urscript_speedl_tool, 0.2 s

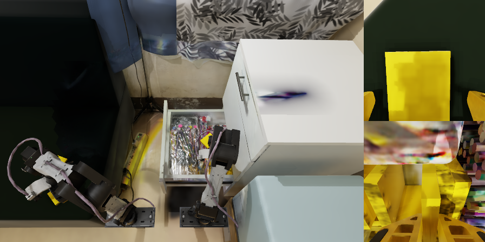R 216 1069 430, 16 99 3, -1 -3 100, 12. L -490 855 207, -22 94 -25, -73 1 68, 90. Camera 1299, 2 84 54, 100 -2 0

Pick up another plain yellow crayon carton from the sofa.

speedl(in_tool([0.001, 0.017, 0.002, 0.00, 0.00, 0.00]), a=5) # right
rq_move(255) # right
speedl(in_tool([-0.008, -0.002, 0.056, 0.00, 0.00, 0.00]), a=5) # left
rq_move(11) # left
